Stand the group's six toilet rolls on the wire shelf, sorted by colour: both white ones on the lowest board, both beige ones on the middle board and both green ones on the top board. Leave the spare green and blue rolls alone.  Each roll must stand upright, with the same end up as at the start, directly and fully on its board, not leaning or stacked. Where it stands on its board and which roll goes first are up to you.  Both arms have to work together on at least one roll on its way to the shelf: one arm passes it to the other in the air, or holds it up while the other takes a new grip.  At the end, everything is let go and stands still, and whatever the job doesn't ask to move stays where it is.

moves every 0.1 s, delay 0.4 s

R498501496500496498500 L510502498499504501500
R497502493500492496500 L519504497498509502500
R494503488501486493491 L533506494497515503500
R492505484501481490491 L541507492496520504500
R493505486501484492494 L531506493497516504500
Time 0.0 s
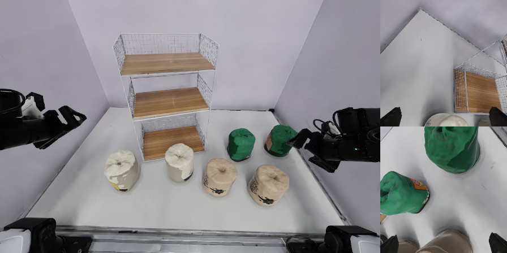C541 R597602335491579561579543457095 L405583346508554584585452523095

R492505485501481491494 L532506492496517505493
R490506485501479490495 L535505491497518506493
R491506487501482491500 L533503492498517505495
R490506485501480491494 L537500492498519505500
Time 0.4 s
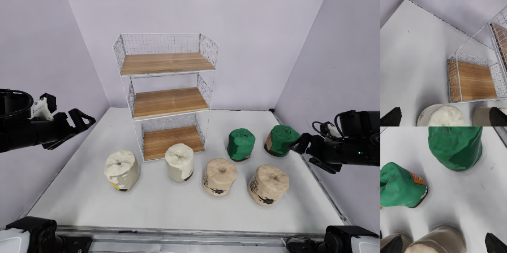C541 R597602332490579561586538465086 L415584345518556581588453513095

R489506484501479490494 L536498492499519505500
R490505486501481492500 L532496493500517505500
R489506485502480491494 L537496491500520505494
R489506484502478491494 L538496490500520505494
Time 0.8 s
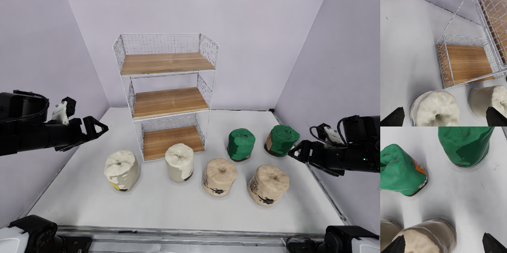C541 R595603328487579560593531480080 L425588342529562573591458500088

R490506486502481492500 L534495492500518504500
R490506485502480492500 L538496490500519504500
R489507485503479492500 L539496489501520504500
R489506486502480492500 L537494490501518504500
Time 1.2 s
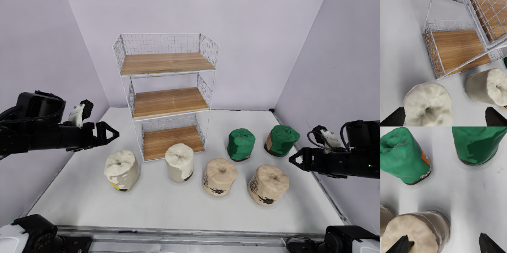C541 R593604324483579560597524496072 L435591340537566565592462487085

R489506486503480492500 L540495489501519504494
R488506486503479492500 L540496490502519504494
R489506487503480493500 L538496490502518504500
R489507487503480493500 L541497489503519504500
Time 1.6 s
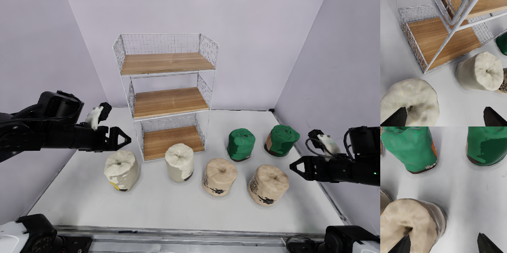C541 R592605320480578559598516512070 L446593336545570556589466471083

R489508489503479493500 L543495490503519503500
R489508490503480493500 L544494490504519503500
R491506492502484495500 L546494491505519502493
R493503495502489497500 L547494490506518502493
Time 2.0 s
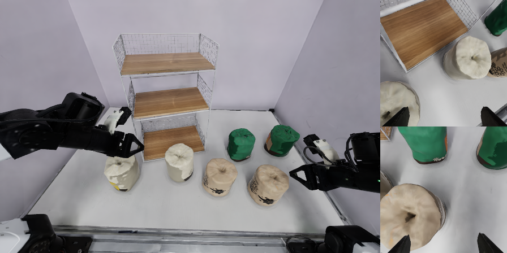C541 R590606317477578558596507529070 L458596332549574545585470457077

R494501497501493499500 L549493490506518502495
R495501498500495500500 L537491494506514500500
R495501498500496501500 L537491495507513500500
R495501498500497501500 L538492494507513500500
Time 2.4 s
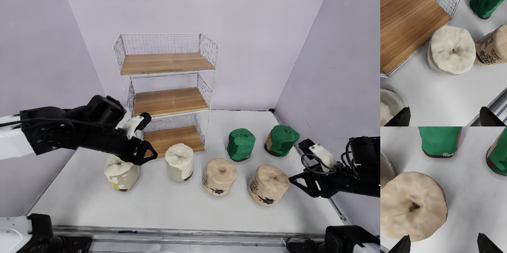C541 R588608315474578556591500542070 L470598328552578535578474442073

R496501498 L548492491508515500500
R497501499 L540493494507513499500
L538494495508511499500
L539494496509511499500
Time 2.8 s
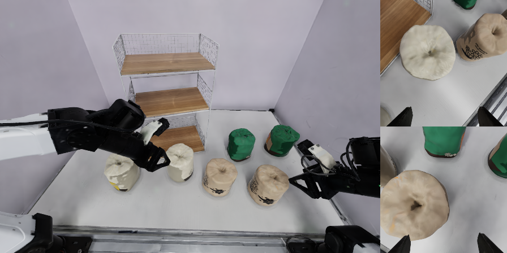C541 R588608315473578556589499545070 L481600324554579529570478432071

L548493493510513499500
L541493494508511499500
L539495495508510499500
L539495497509509499500
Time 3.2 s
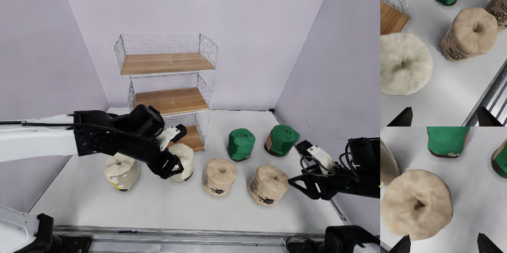C541 R587609314471578555588500547070 L492603320555580524561481423071

L545496495510510498500
L540496495509510498500
L534499498509508498500
L528496502509506498500
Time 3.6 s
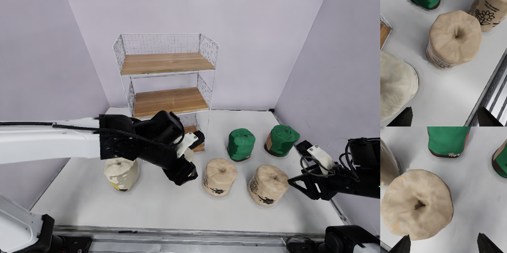C541 R587609314471578555588500547070 L503605317555581521553486416071

L528495503509505497500
L526495501508505498500
L523495501507504498500
L520493502506503498500
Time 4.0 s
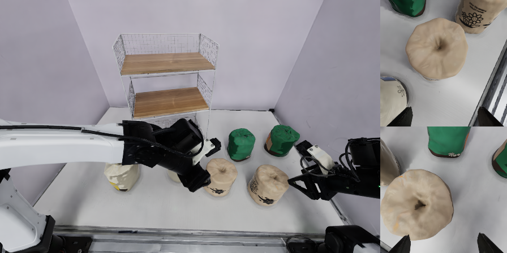C541 R587609314471578555588500547070 L513608315556581520545491411071

L518492502506503497500
L517492502506503497500
L517493501505503497500
L517493501505503497500
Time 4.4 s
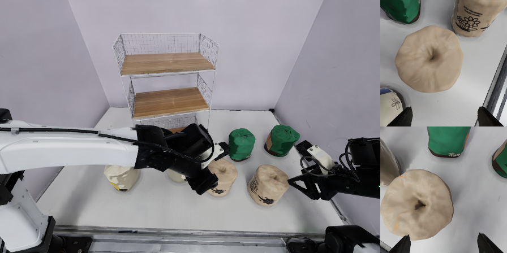C541 R587609314471578555588500547070 L518610314555581521542495409071

L515492501505503497500
L512491502505502497500
L510489502504502497500
L510488502504501497500
